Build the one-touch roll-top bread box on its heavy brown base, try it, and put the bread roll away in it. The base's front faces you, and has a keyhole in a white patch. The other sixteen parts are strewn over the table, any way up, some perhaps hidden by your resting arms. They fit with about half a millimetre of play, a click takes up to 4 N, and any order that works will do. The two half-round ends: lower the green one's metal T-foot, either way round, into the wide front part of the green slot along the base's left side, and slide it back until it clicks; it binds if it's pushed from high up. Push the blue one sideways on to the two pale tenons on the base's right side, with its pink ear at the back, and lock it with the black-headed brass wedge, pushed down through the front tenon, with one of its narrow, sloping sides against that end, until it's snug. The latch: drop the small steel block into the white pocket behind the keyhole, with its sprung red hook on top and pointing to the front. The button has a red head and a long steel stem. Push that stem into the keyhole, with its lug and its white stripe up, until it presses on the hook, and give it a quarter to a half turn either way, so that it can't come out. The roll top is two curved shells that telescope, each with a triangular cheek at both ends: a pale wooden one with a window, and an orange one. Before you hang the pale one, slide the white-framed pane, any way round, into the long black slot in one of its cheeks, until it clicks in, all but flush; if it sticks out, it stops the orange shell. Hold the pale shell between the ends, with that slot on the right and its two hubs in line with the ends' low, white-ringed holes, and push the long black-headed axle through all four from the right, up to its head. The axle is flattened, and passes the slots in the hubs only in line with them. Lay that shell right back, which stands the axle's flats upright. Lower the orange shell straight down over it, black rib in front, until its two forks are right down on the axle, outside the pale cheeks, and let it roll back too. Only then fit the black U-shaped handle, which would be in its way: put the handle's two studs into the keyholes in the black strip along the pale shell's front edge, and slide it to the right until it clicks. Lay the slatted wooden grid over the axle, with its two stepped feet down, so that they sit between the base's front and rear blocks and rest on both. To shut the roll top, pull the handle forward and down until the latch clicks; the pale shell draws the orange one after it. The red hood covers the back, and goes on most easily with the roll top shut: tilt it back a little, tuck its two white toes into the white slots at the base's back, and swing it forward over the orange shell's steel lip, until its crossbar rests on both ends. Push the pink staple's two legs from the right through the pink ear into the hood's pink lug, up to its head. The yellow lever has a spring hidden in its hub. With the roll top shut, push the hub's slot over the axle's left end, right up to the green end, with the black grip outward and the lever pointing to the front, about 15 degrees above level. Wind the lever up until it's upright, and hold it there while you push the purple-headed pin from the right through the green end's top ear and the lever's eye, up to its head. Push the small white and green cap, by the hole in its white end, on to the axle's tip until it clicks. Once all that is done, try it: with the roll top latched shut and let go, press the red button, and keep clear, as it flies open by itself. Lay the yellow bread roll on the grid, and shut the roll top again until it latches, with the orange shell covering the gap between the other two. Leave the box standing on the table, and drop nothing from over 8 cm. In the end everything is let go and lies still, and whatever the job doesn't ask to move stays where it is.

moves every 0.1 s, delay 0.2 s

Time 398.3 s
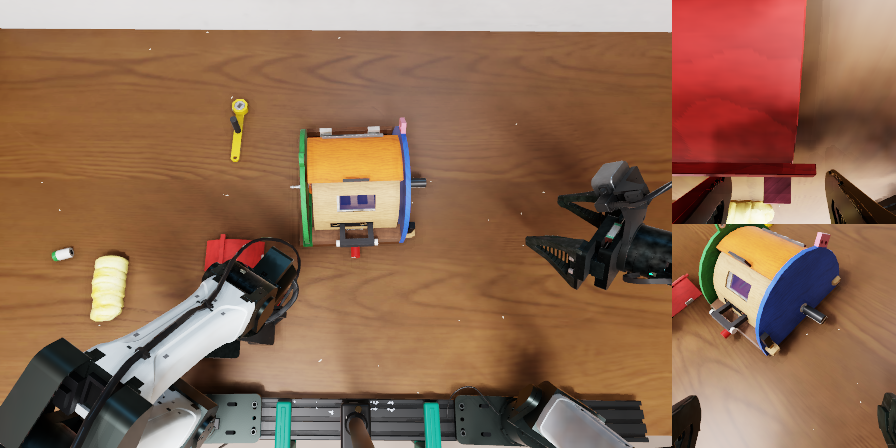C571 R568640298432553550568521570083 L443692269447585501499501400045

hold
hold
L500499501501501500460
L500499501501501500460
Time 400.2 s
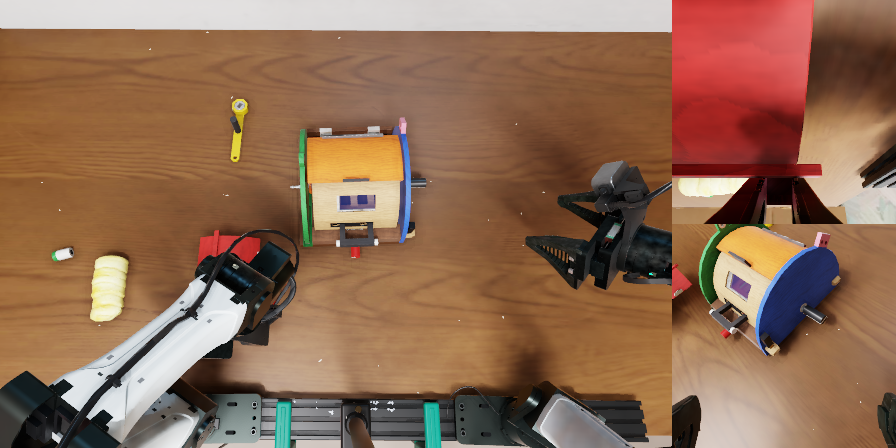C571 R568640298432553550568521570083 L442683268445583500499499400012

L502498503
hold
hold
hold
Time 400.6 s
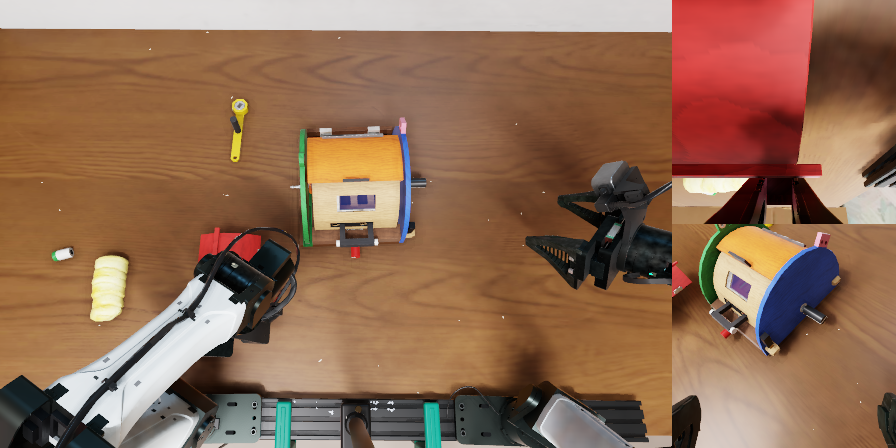C571 R568640298432553550568521570083 L443682269445584501499500400012

L507488504502496496490
L514477508504491493490
L525475514507486488490
L530479515508482486490
L532484512506479484490
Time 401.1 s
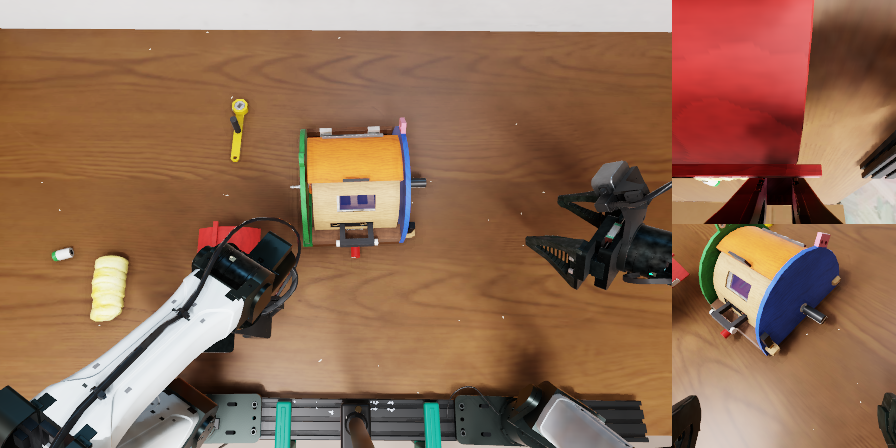C571 R568640298432553550568521570083 L445676271447585501502503400012

L533487511504477484490
L534490511503476484490
L534490511502476484490
L535490511501475483490
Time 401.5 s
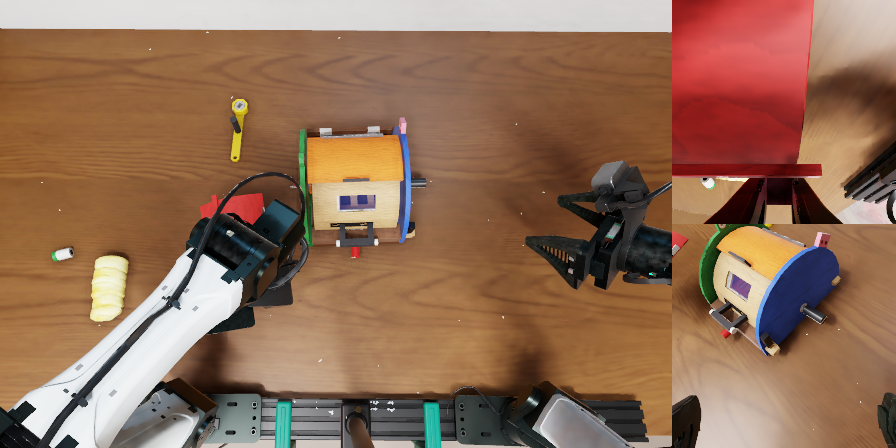C571 R568640298432553550568521570083 L455668277460592502520511403012

L536490511500475483490
L537490511499475483490
L537490511499475483490
L537489512498475483490
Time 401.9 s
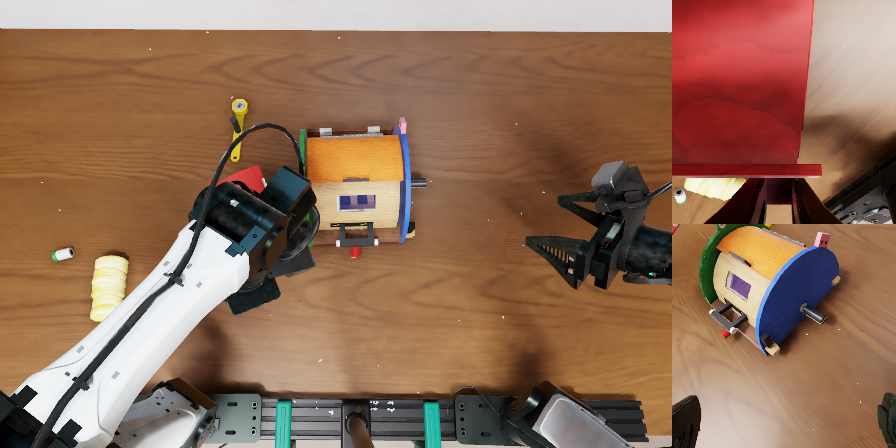C571 R568640298432553550568521570083 L465663282475597500543511410012

L537489512497475483490
L538489513496475482490
L538488512494476482490
R500493498503498495500 L538487512493476482490
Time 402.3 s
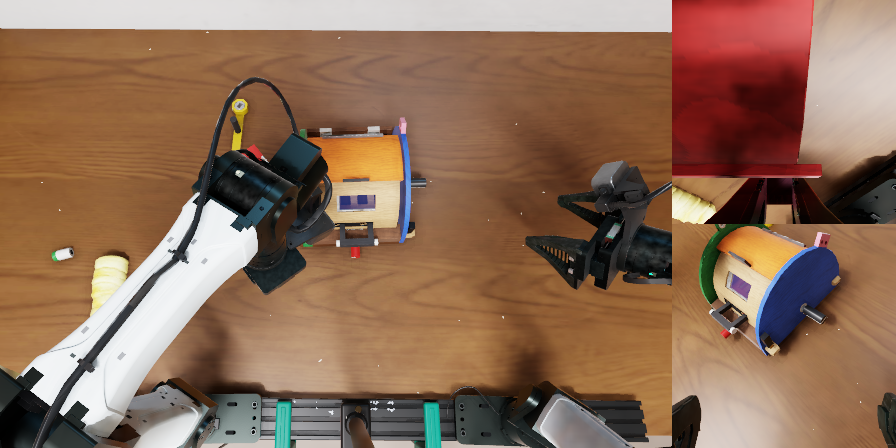C571 R568640298432553550568521570083 L474658287489599499561505421012

R501486496507496491500 L539487513493476482490
R494485493510493484500 L539487513491476482490
R487486491513490480500 L539486513490477482490
R480492489512489478500 L539485513489477482490
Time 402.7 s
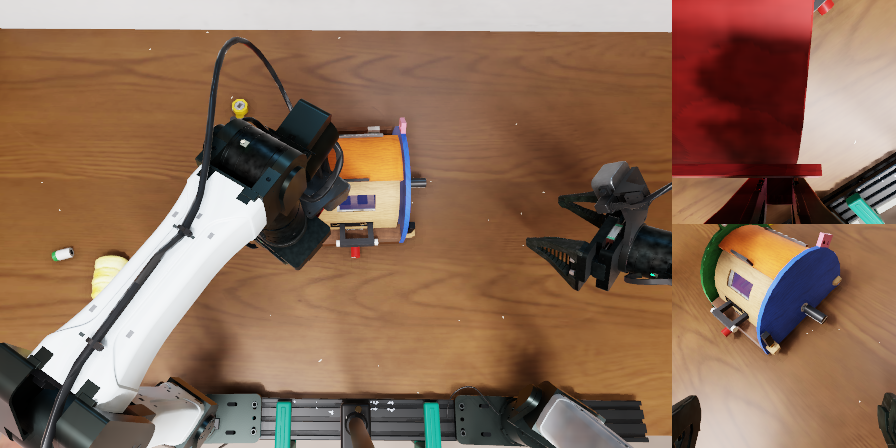C571 R568639297432554550568520571083 L485652292507600497577493436012

R480498489512490478500 L539485513488478482490
R480505489510492479500 L538484513487478482490
R481512488508494481500 L538484513486479481490
R482514491509496483460 L537483512485479481490
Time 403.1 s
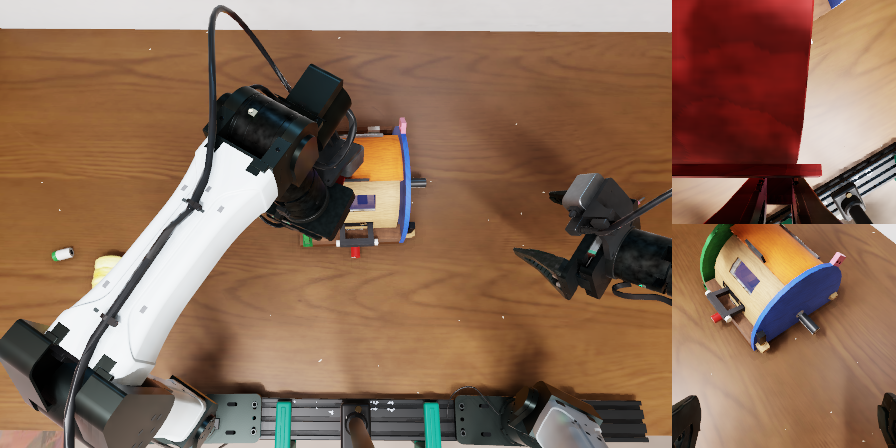C571 R561634294439560552558489581083 L498645298526596495587474457012

R483513493510497484460 L537482512484480481490
R484511496512499487477 L537481513483481481490
R485510499513500489500 L537480513482482481490
R484509501514502492500 L537480513481483481490
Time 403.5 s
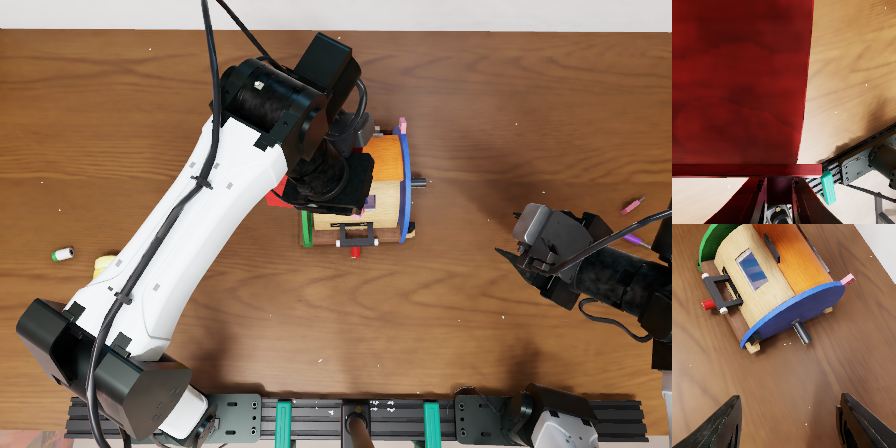C571 R552635292445561557545464582043 L508639302543590492588457478012

R483506503515502494500 L536479513480484480490
R483505506515503498500 L535478513480485480490
R484503508516504501500 L534478512479486480490
R483501508515504505500 L532477511477488481490
